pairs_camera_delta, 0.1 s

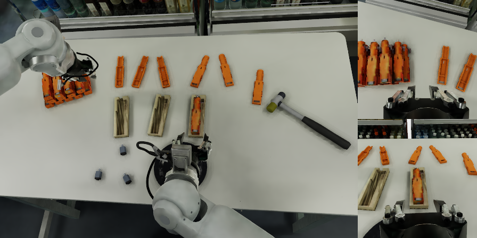R 44 46 896, 16 -44 89, 99 3 -17, 61. L -273 -124 957, 9 13 99, 97 -26 -5, 30. Camera 872, -13 -43 -90

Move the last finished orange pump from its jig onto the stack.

R: position x=+0 y=+0 z=+0 rotation rx=+0.1 ry=+0.0 rz=-0.1 grip=+1 | L: position x=+64 y=+15 z=-21 rotation rx=+0.5 ry=+2.0 rz=+2.8 grip=+5
